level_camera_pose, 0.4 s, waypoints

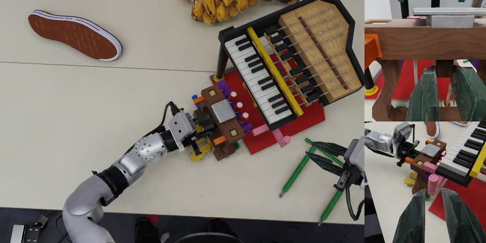R 249 671 161, -77 40 50, 54 -3 84, 17. L 80 803 265, 91 1 42, 42 -3 -91, 14. Camera 933, 0 95 31, 100 0 0
R562668290423540550554497584017 L520701316591501542542497409014

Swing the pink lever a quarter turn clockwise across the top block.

R562668290423540550553497585016 L521696317591496542542500409000
